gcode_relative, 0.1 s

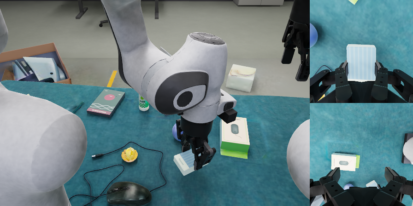R 319 -242 305, -5 -2 -100, -100 -2 5, 85. L 235 -31 73, 0 0 -100, -82 -57 0, 46. Camera -208 13 566, 80 10 -59, 12 -99 0

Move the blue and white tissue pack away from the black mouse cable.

T2 G91 G1 X-9.0 Y-11.7 Z-1.8 A0.0 B0.0 C-2.5 S6.1
